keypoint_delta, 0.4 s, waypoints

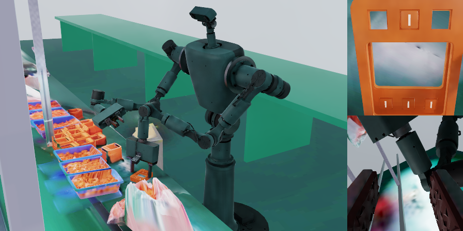R -259 675 1752, 57 1 -82, 76 -38 52, 27. L -145 832 1551, -8 99 -9, -84 -1 55, 86. Base. Camera 868, 0 34 94, 100 0 0

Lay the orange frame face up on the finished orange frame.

R500500500497502498503498502 L499477500501500501501500500 B500500500
